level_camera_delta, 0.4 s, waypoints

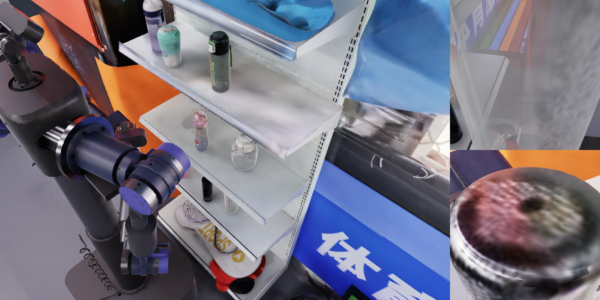R -429 1020 1041, -23 36 90, 97 0 24, 65. L -434 1123 1045, 76 31 -58, -61 -1 -80, 90. Camera 1601, 0 75 67, 100 0 0

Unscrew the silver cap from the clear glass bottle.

R500500500500500500460 L502501499500500500429
